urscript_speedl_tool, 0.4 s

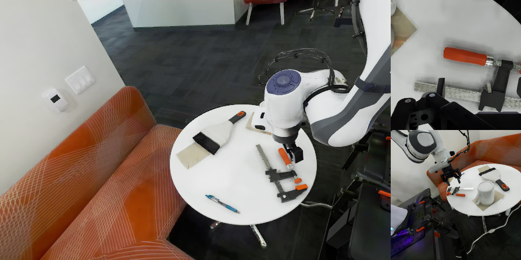R 198 613 424, 17 97 16, 31 10 -95, 89. Camera 718, -15 72 68, 98 20 0

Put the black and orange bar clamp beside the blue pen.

speedl(in_tool([-0.014, 0.045, 0.005, -0.12, -0.20, 0.15]), a=5)
rq_move(0)
